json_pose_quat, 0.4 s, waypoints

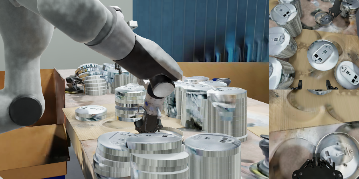R 347 -228 32, 12 56 -82, 98 -20 1, 4. L 450 176 188, 5 -50 -87, -100 -10 0, 69. Camera -79 -1098 385, 40 90 -20, 91 -40 0
{"right": {"position": [0.347, -0.228, 0.032], "rotation": [0.188, -0.737, -0.606, -0.233], "gripper": 0.004}, "left": {"position": [0.450, 0.176, 0.188], "rotation": [0.175, 0.715, -0.649, 0.191], "gripper": 0.069}}

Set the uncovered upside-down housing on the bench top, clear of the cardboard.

{"right": {"position": [0.346, -0.228, 0.029], "rotation": [0.187, -0.737, -0.606, -0.232], "gripper": 0.000}}
